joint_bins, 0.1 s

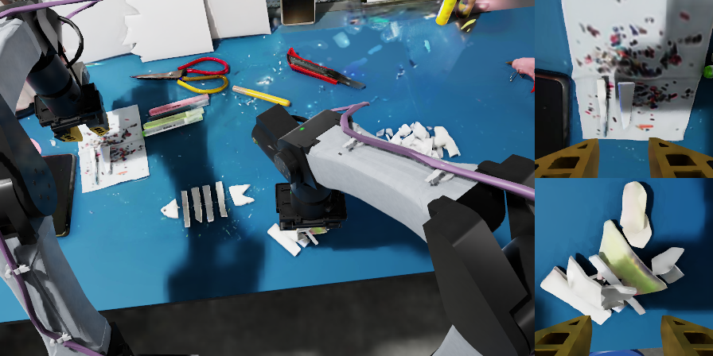R joints 37 103 67 -56 0 35, 243 -45 52, -3 -2 -100, 4 -100 2, 39. L joints 15 124 104 -71 -1 -3, 399 341 85, -1 1 -100, 31 -95 -1, 27. Camera 0 -5 719, 44 4 -90, 2 -100 -3

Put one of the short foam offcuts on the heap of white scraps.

128 129 126 131 128 128 106 128 128 128 128 128 128 73
